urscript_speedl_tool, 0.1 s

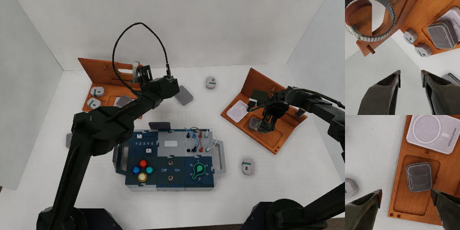R 322 761 360, -11 99 8, 51 -2 86, 68. L -176 707 486, -76 55 35, 19 70 -69, 26. Camera 871, -2 89 46, 100 2 0

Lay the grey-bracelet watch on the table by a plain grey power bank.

speedl(in_tool([-0.040, 0.058, 0.088, 0.16, -0.04, -0.32]), a=5) # right
rq_move(0) # right
speedl(in_tool([0.118, 0.010, 0.026, 0.52, -0.03, 0.31]), a=5) # left
rq_move(160) # left
